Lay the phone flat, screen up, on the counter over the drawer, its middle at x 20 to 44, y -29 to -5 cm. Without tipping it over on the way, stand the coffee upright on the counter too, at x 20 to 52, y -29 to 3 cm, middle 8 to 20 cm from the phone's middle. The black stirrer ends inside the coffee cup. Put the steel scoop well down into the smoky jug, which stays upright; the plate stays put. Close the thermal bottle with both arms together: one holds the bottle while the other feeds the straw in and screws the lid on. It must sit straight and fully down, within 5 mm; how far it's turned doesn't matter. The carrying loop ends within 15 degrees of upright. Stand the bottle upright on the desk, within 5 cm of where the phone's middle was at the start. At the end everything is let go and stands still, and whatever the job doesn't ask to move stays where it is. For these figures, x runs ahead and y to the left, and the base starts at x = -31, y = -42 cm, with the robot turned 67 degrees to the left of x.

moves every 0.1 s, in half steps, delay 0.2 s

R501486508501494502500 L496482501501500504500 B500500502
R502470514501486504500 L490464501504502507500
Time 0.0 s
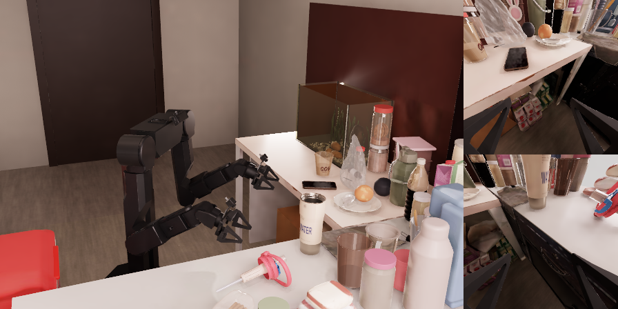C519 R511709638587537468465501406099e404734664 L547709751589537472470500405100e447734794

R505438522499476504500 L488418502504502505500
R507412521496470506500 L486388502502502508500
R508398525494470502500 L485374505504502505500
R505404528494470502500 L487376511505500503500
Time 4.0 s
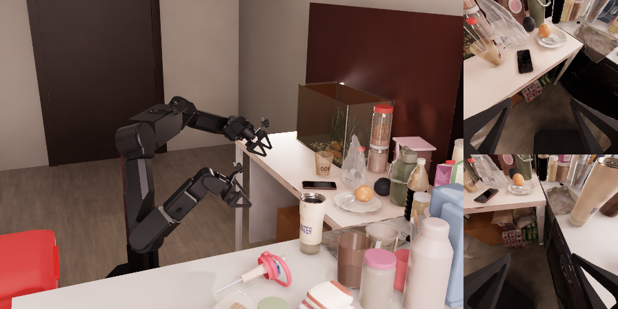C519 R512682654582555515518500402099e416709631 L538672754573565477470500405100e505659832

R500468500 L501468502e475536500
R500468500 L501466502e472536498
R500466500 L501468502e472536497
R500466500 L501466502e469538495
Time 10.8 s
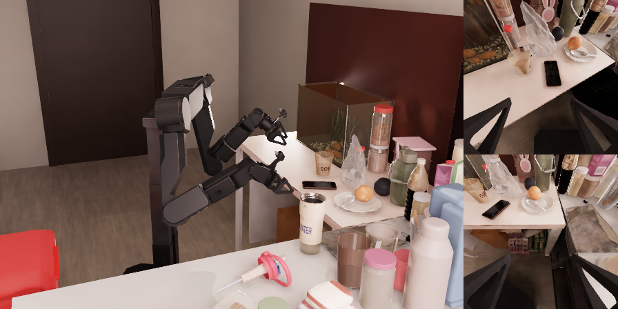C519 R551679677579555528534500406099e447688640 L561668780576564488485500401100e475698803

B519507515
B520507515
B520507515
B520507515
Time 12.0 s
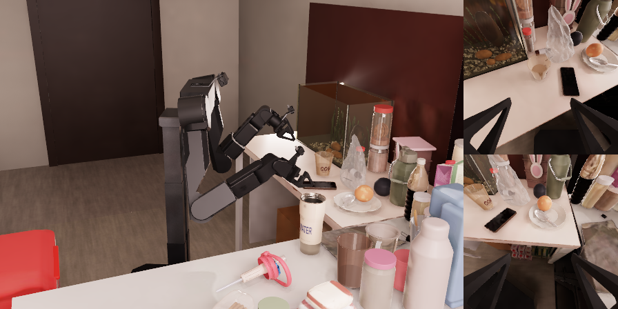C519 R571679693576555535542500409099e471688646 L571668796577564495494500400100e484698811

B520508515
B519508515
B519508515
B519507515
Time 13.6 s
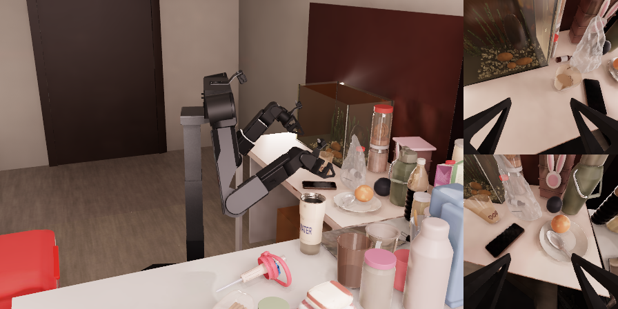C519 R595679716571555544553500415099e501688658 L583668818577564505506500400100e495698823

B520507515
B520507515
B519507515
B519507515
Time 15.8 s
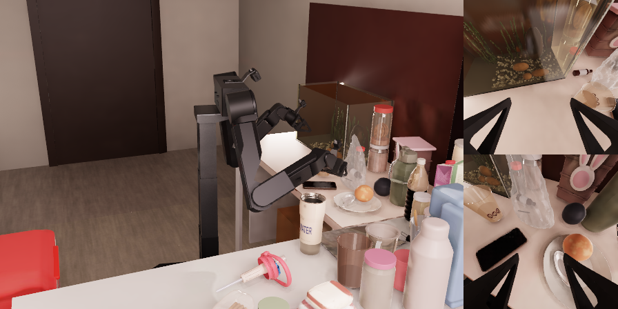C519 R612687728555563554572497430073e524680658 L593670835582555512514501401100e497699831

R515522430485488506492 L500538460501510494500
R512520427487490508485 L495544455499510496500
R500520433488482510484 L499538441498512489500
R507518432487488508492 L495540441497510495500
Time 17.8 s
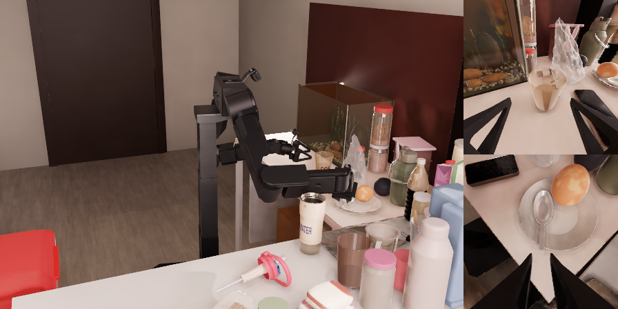C519 R609700689520583553593501463029e531653636 L593691800598520491491499400100e472699820

L494514477500504498500
L494516477500504498500
L493514479e498496510
L494510485e498498510
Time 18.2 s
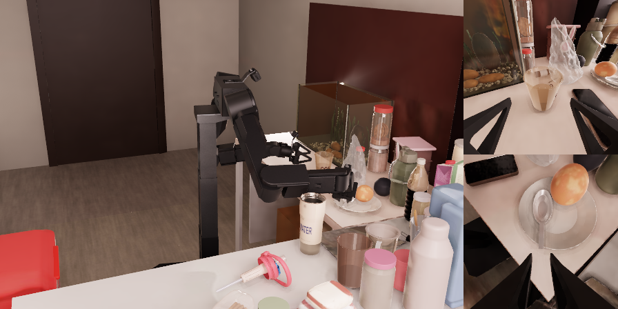C519 R609700689521583552593501463029e531652636 L593692797598517489489499401100e471699820

L494504487
L496504497
L496504497
L496504497
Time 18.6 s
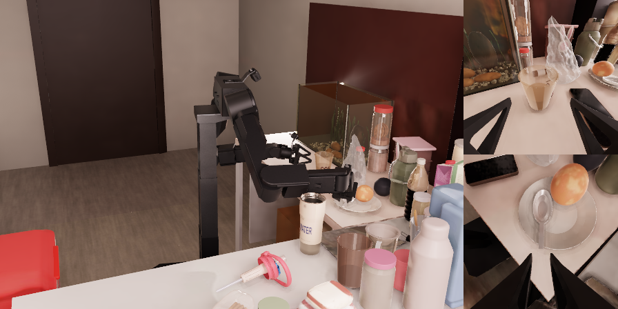C519 R609700689521583552593501463029e531652636 L592693795598517489489499401100e471699820

L496502497
L496502497
hold
hold
hold
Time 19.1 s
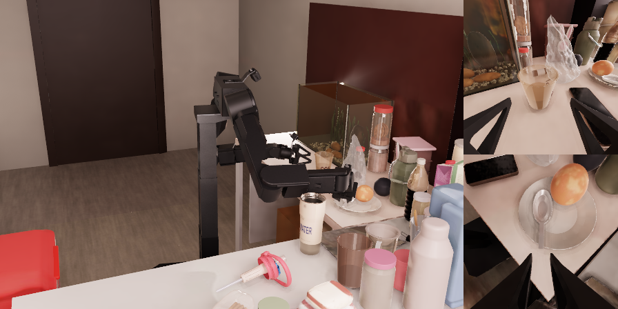C519 R609700689521583552593501463029e531652636 L592694795598517488488499401100e472699821

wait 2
R503504507 L512502500
R504510511500502500500 L524504500
R509518522 L549504500
R509528530500504500500 L569498499
R506522529 L553490498
R502522527 L545494497
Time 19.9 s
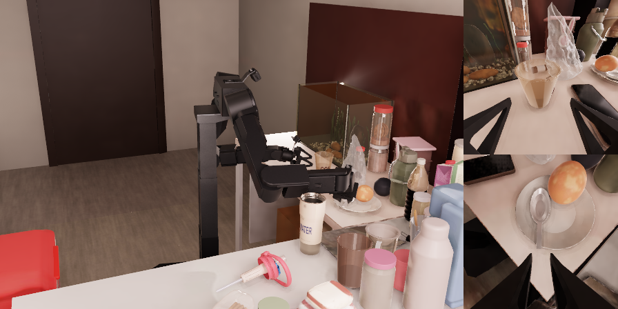C519 R610701689522583551592499461029e531653637 L596698795597520488488500401100e474699821

R503522521 L545494495e548502504
R504524525502502500500 L554492494e556502503
R503520519 L538482492
R500516514 L529490494
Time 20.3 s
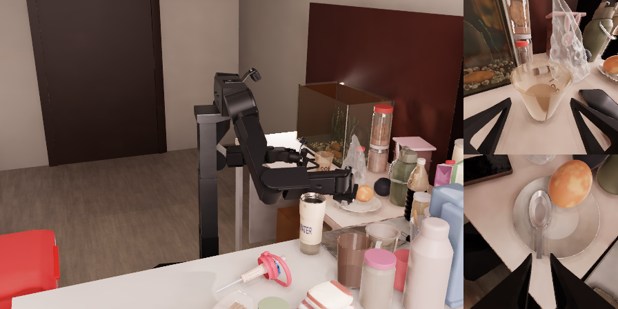C519 R611704693523583551592499460029e532657639 L603700796597520489488500401100e482700823

R502518511 L527492494
R502520514502502502500 L533488495
R502518514 L531482495
R502516512 L529484494
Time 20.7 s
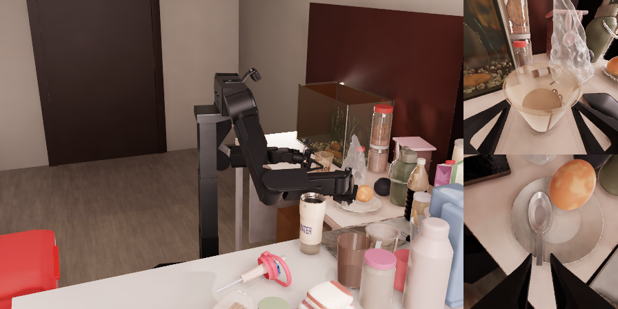C519 R612706695524583551591499459029e533659641 L607701795597520488488501401100e487700823

R502518511 L528484492e532498505
R504516513502504502500 L528484492e532498505
R502516511 L524482490
R498512510 L516484499
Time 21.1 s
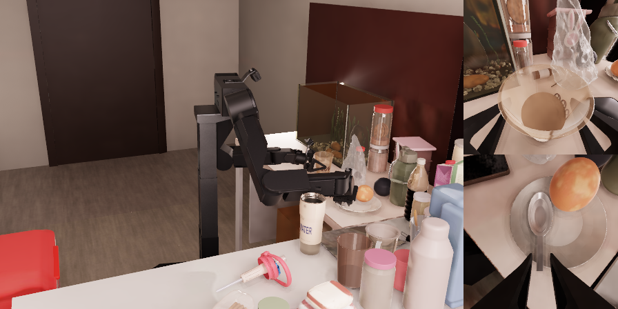C519 R613707696524582551591499459029e533660642 L611701795597519489488500401100e490700824

R497512506 L512484498
R497510506502500502495 L512482498498500498495
R497512506500500502495 L512482498498500498495
R499510506500500502492 L512480498499500496492
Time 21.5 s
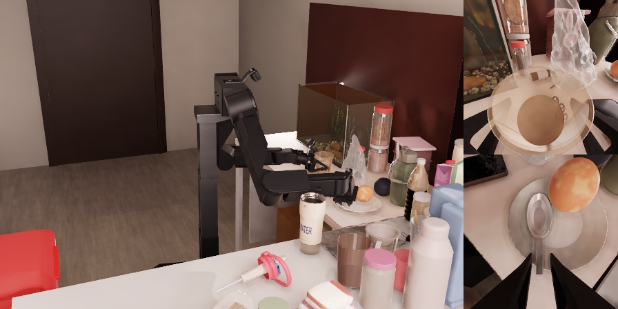C519 R613707697525582551591499458028e533661642 L612701794597519488488500401098e492700824

R497508506502500502492 L510484500499500496492
R500504502502500502492 L504492499498500498492
R500502500500500502493 L502494498498500500492
R500500500500500500494 L502496500500500500492
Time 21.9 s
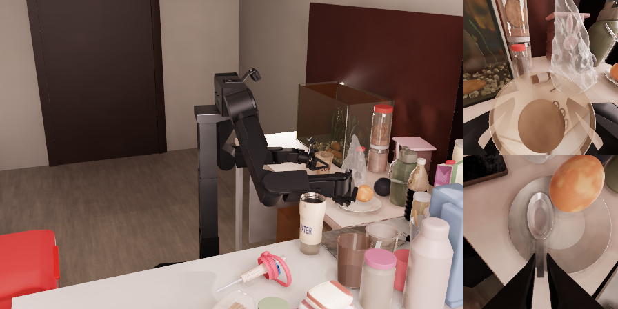C519 R613709697524582551591500458016e533661643 L613700794598518488488500401086e493700824

R502496502500500498495 L502496500500500500492
R502496502500500500495 L502496500500500500495
R500498502500500500495 L502496500500500500495
R502496500500500500495 L500496502500500500506
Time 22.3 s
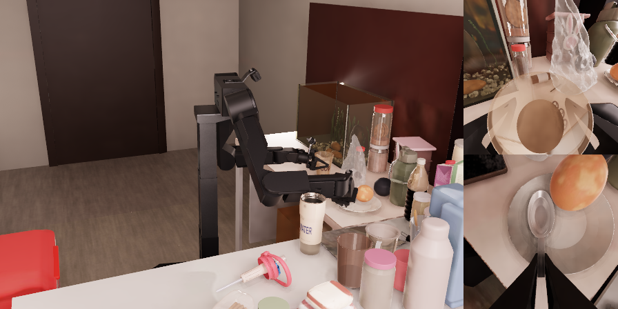C519 R613709697524583551591500458011e533661643 L613700794598518488488500401082e493700824

R500496500500500500506 L500496502
R502496500 L500496500
R500496500
hold
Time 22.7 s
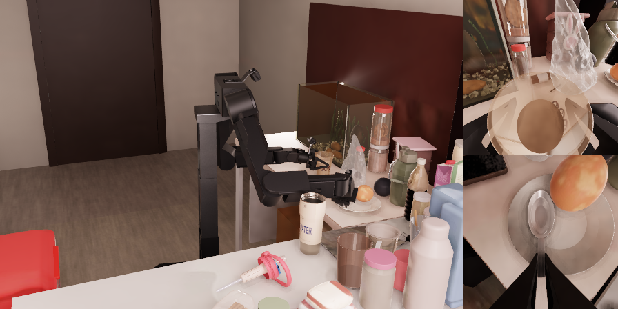C519 R613709697524583551591500458010e533661643 L613700794598518488488500401082e493700824

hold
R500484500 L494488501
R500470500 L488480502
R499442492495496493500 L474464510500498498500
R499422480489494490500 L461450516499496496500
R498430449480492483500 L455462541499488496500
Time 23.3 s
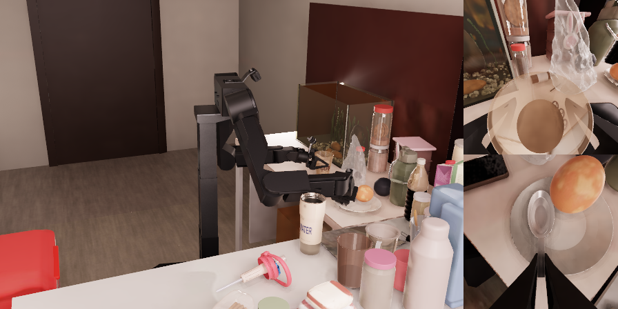C519 R612707698523583552590502457010e533660642 L613698794597520488488499401082e492700824

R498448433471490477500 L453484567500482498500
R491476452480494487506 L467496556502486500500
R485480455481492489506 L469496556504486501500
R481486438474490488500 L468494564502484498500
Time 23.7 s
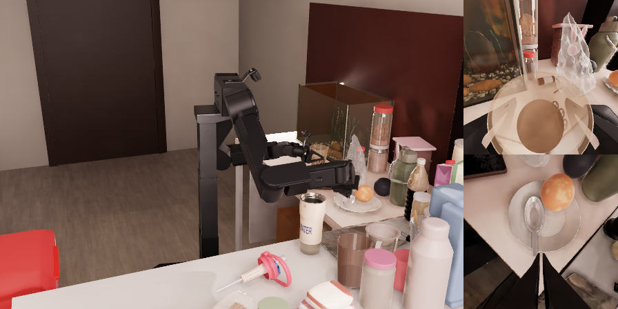C519 R614695689531586541591486462004e532653637 L606692801598518494495498400082e487700824

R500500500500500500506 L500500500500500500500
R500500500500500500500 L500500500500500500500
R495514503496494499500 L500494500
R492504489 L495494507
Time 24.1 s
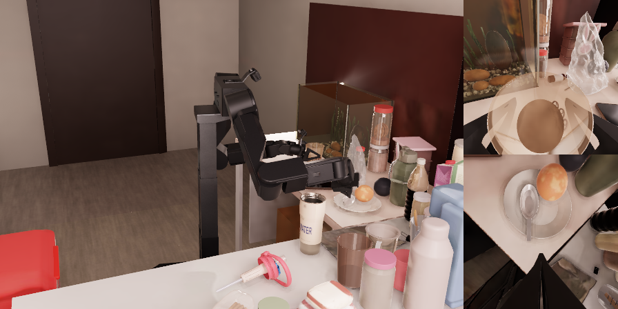C519 R613693684534587536591478466000e529649634 L604693807598519500500498400082e483700826

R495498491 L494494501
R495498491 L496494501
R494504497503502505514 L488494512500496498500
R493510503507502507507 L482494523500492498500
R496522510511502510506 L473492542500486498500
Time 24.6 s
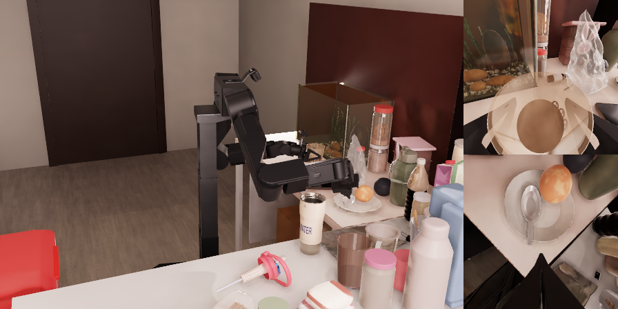C519 R613694685534587536592477468002e530651635 L604693807598519500500498400082e483700826

R495534517514504514500 L463498557502482500500
R496538524516504517510 L461500565502482500500
R499534530518504517507 L467498568502482498500
R504530527518504515511 L472498577504484499500
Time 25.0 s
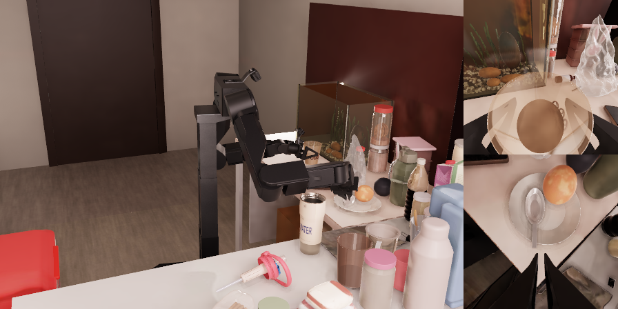C519 R612697687529586542593486465011e531652636 L600692814598518509509497400082e479699825

R502534525516504515508 L471502578504486501500
R499524516511504510500 L475504583502488500500
R501512506503502505500 L477504581502490500500
L483502556504492501500
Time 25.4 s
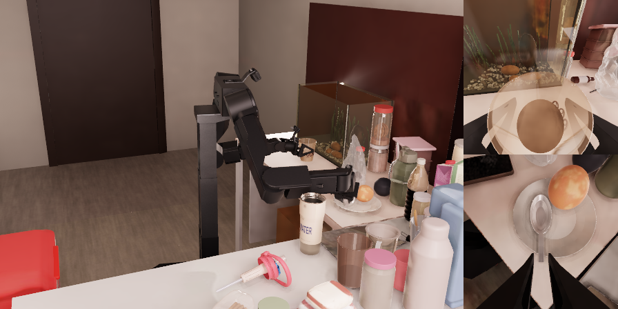C519 R612703692522583551593498463023e533656639 L596692828597517519519498402082e475698828

L483506556504492503500
L482510562502492502500
L483510558504494503500
L483514556503494505500
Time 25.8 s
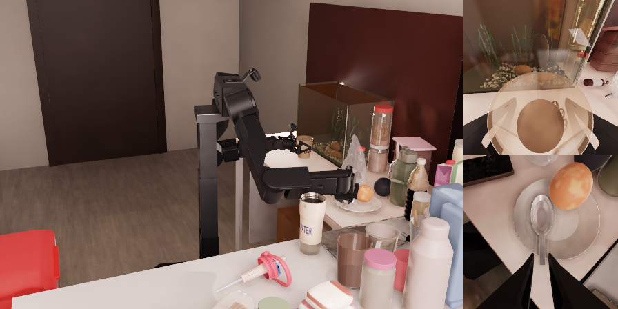C519 R612703693521583552593500462024e533656640 L595692838596516524524497403082e473697832

L484514550502494502500
L483514554504492503500
L486514540503496505500
L487518530
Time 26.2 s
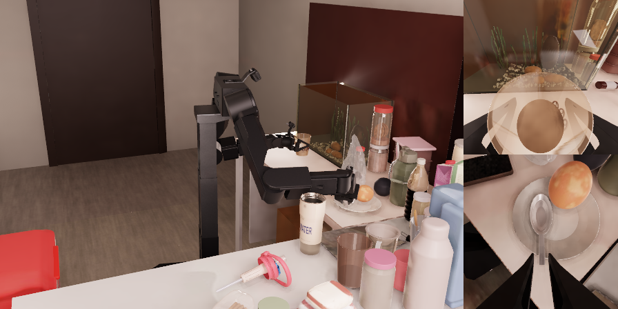C519 R612704692521583552592500462024e534656640 L593692848595515528528498404082e471696836

L487520528501496504500
L487522530503494505500
L490520525
L489516519
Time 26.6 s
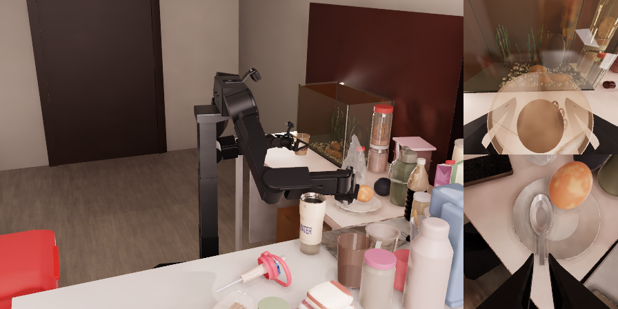C519 R612704693521583552592500462024e534656640 L592694852595516529529498404082e470695838

L489518517
L490520513
L490524511
L490524511
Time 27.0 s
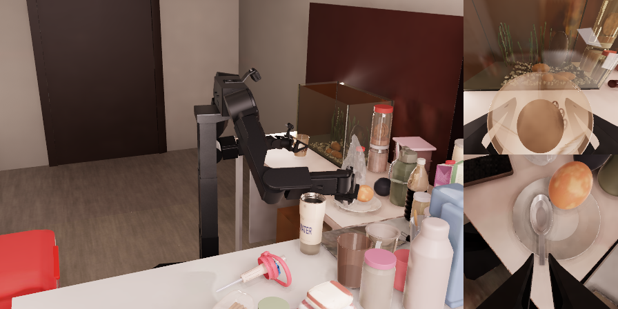C519 R612704693521583552592500462024e534656640 L592696854594515530530499405082e470695838

L491518509
L489514508
L489508506
L489508506
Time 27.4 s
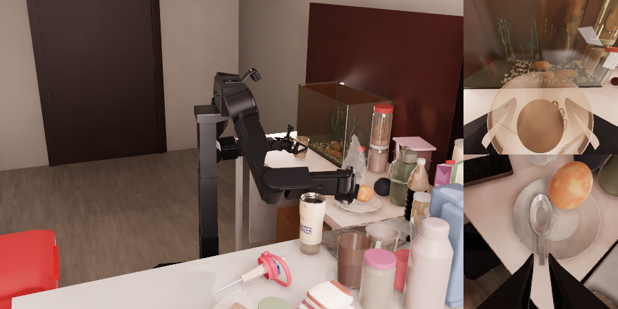C519 R612704693521583552592500462024e534656640 L592698854594516530531499405082e470695838

L491508507
L491508507
L493506507
L497502508
L497500506
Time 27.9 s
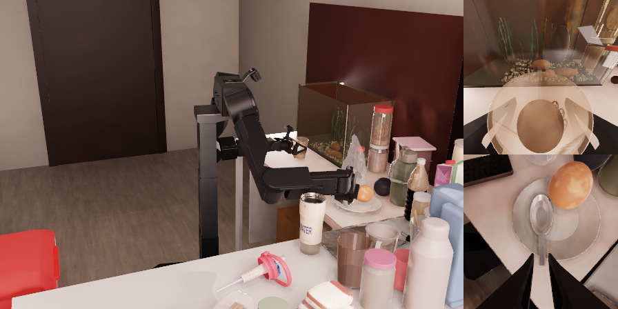C519 R612704693521583552592500462024e534656640 L591699854594517530531499405082e469695838

hold
hold
hold
hold
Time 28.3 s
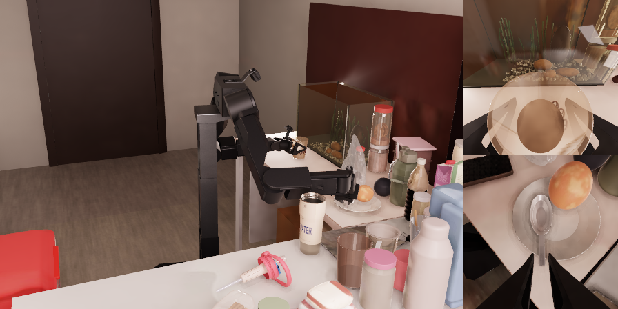C519 R612704693521583552592500462024e534657640 L591699855594517531531500405082e469695839

R500502502
R501508504
R503512507
R503514507
R503512507
R504510503
R504508503
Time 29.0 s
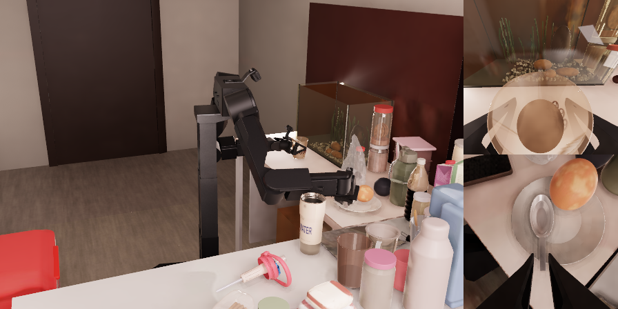C519 R612706694521583552592501462024e534658641 L591699855594517531531500405082e469695839

R504510503
R503512505
R501510504
R501506504
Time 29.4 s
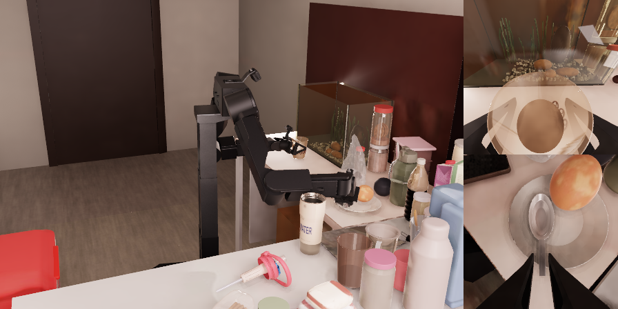C519 R613708695521583552592501462024e535660642 L591699855594517531531500405082e469694839

R502506502
R504508503
R503510505
R500508502
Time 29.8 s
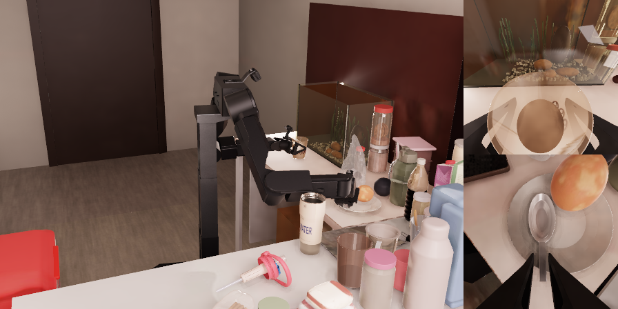C519 R613709696521583552592501462024e535661643 L591699855594517531531500405082e469694839

R498508500
R496506497498500502495
R497506495498500502495
R496504497500500500492
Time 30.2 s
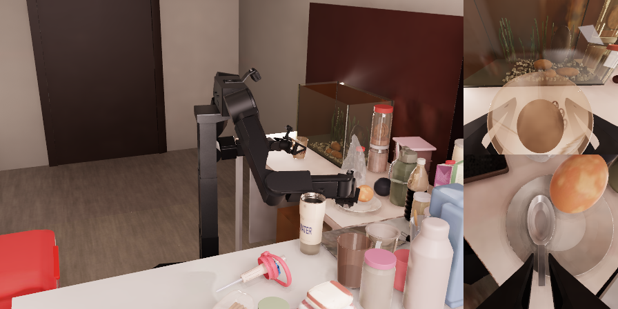C519 R614710697522582553592500462023e536661644 L591699855594517531531500405082e469694839

R498504498500500500492
R497506495498500502493
R499504496498500502495
R498502498500500500495
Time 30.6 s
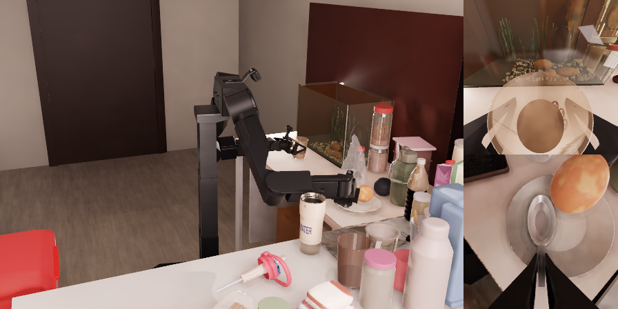C519 R614710697521582553593500462011e536661644 L591699855594517531531500405082e469694839

R498502498500500500495
R500500500500500500495
R500500500500500500506
hold
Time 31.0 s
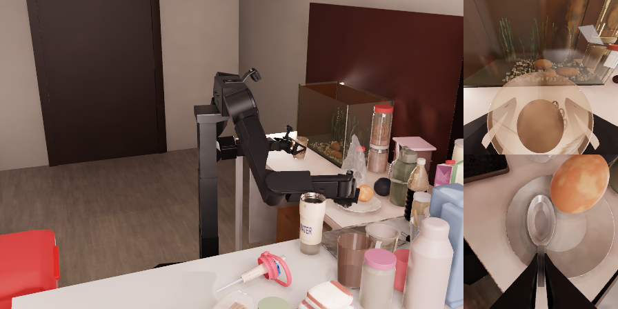C519 R614710697522582553593500462010e536661644 L591699855594517531531500405082e469694839

hold
R500488500500500500504
R500476500
R497452495498498498500
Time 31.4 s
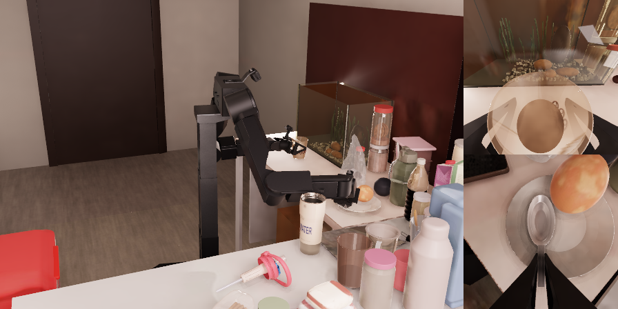C519 R614710697522582553593500462010e536661644 L591699855594517531531500405082e469694839

R497430493497496495500
R495426465484492483500
R497434443473488476500
R494450459481490481500
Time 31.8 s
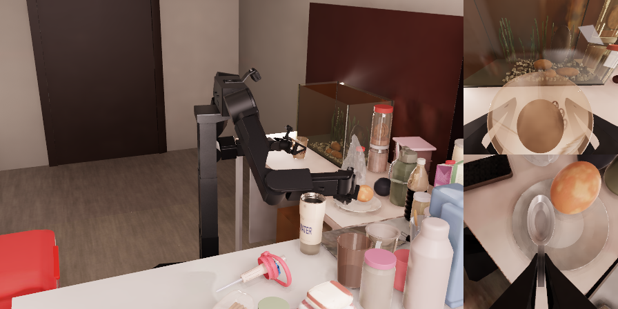C519 R613705695520584551592500462010e535659642 L591699855594517531531500405082e469694839

R490460458482490483500
R484466449477488482500
R487466455480492485500
R493456452480492483500
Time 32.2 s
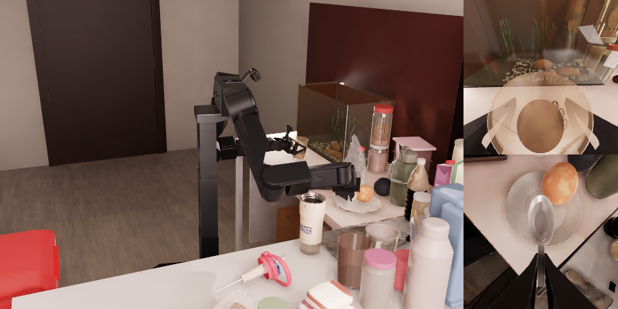C519 R613698685529588539593483468010e532652637 L591699855594517531531500405082e469694839

R494456450477488480500
R491462456480490485500
R495454455480490485500
R496454449477488482500
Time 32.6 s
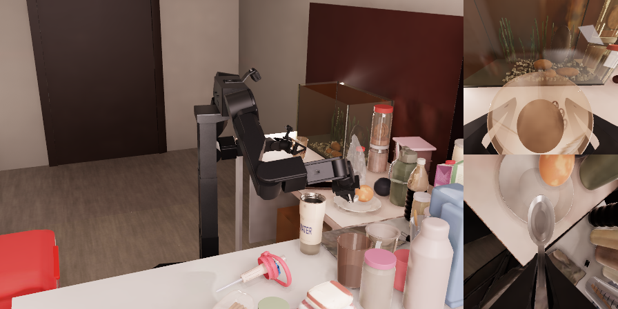C519 R613693674536589526592470476010e527647633 L591699855594517531531500405082e469694839

R493458456482490485500
R495454455480488485500
R496454451476486484500
R495454457480490487500
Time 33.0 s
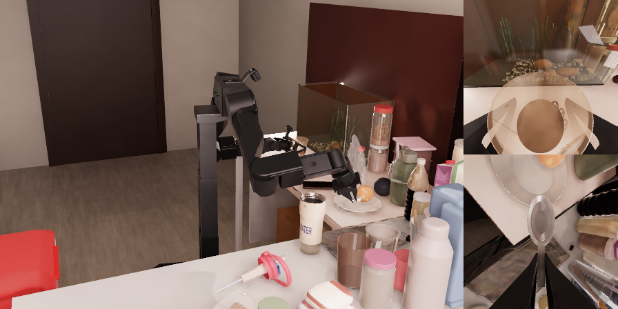C519 R613688663544588516590458485010e523642629 L591699855594517531531500405082e469694839

R495450457478488486500
R495452453474484484500
R492454458478486488500
R491448454476484488500
